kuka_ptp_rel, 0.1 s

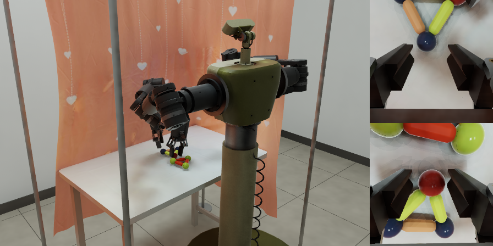R joints -6 115 -20 -50 -82 -63 81, 416 31 31, 3 17 -98, 11 98 18, 42. L joints -147 -107 147 -46 -47 87 88, 509 65 71, -4 -19 -98, -65 75 -12, 41. Camera -988 1149 863, 72 -60 -34, -64 -77 0

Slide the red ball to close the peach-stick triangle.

R: PTP_REL {A1 -0.54, A2 -0.34, A3 0.80, A4 -0.13, A5 -1.00, A6 -0.57, A7 0.05}
R: GRIP(43.6)
L: PTP_REL {A1 -0.07, A2 2.51, A3 -0.56, A4 -3.65, A5 -0.90, A6 1.90, A7 -0.34}
L: GRIP(43.2)
